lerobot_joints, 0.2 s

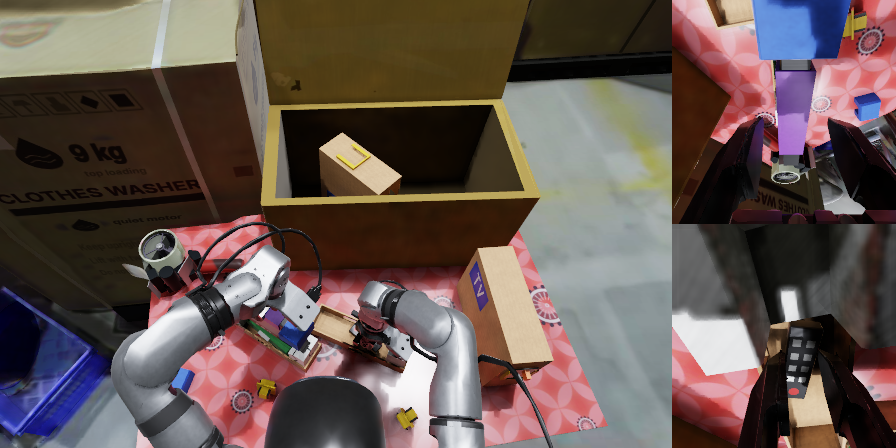R joints -106 -25 118 22 -71 -51 -8, 282 -68 22, 0 1 -100, -84 54 1, 25. L joints -138 56 -121 -6 -29 18 -75, 292 128 196, 9 15 -98, -84 54 1, 49. Camera 3 0 899, 55 1 -83, 0 -100 0
{"right_j1.pos": -106.2, "right_j2.pos": -25.4, "right_j3.pos": 117.9, "right_j4.pos": 21.5, "right_j5.pos": -71.2, "right_j6.pos": -51.2, "right_j7.pos": -8.2, "right_grip.pos": 31, "left_j1.pos": -138.4, "left_j2.pos": 56.2, "left_j3.pos": -120.9, "left_j4.pos": -6.2, "left_j5.pos": -29.3, "left_j6.pos": 17.5, "left_j7.pos": -74.8, "left_grip.pos": 62}

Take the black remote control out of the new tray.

{"right_j1.pos": -106.2, "right_j2.pos": -25.3, "right_j3.pos": 117.9, "right_j4.pos": 21.7, "right_j5.pos": -71.2, "right_j6.pos": -51.2, "right_j7.pos": -8.3, "right_grip.pos": 0, "left_j1.pos": -138.4, "left_j2.pos": 56.2, "left_j3.pos": -120.9, "left_j4.pos": -6.2, "left_j5.pos": -29.3, "left_j6.pos": 17.5, "left_j7.pos": -74.8, "left_grip.pos": 61}
